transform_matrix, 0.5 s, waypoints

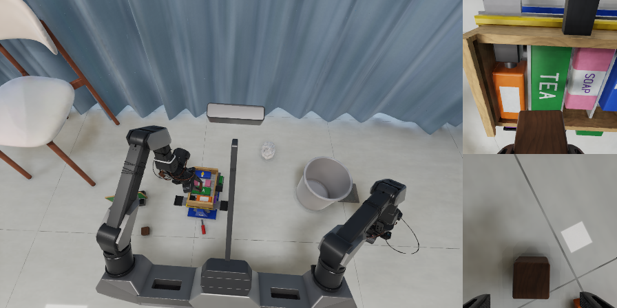R 153 -666 78, 0 0 -100, -91 42 0, 65. L 293 140 222, -1 -55 -84, 100 0 -2, 36. Camera -122 -13 1284, 49 1 -87, 6 -100 2
right matrix: -0.416 -0.909 0.003 0.153 -0.909 0.416 -0.002 -0.666 0.001 -0.004 -1.000 0.078; gripper: 0.065
left matrix: -0.013 1.000 -0.014 0.293 0.836 0.003 -0.548 0.140 -0.548 -0.019 -0.836 0.222; gripper: 0.036

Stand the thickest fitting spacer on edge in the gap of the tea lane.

right matrix: -0.416 -0.909 0.003 0.153 -0.909 0.416 -0.003 -0.666 0.001 -0.004 -1.000 0.078
left matrix: 0.024 0.999 -0.021 0.297 0.786 -0.032 -0.618 0.108 -0.618 -0.001 -0.786 0.208; gripper: 0.000
